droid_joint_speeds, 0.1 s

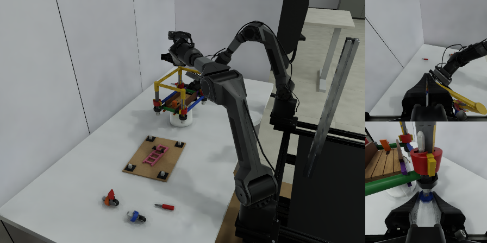R joints -1 119 -57 -84 -54 37, 415 -154 42, 42 79 -45, 88 -48 -1, 28. L joints -40 121 -117 -34 39 46, 416 -137 233, 36 -77 -52, -92 -39 -5, 0. Camera -31 842 643, 34 -77 -55, -91 -41 0

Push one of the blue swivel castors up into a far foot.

[0.00, 0.00, 0.00, 0.00, 0.00, 0.00, 0.83, 0.04, 0.06, 0.03, -0.20, -0.04, 0.07, 1.00]
